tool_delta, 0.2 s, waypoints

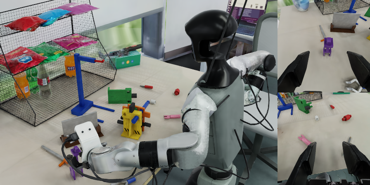R 247 637 1066, -68 40 62, 70 8 71, 50. L -160 565 664, -49 50 71, 82 0 57, 70. Camera 710, 0 49 87, 100 0 0

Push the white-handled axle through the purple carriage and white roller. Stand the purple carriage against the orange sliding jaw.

R489519498482483507501 L500500500500500500501
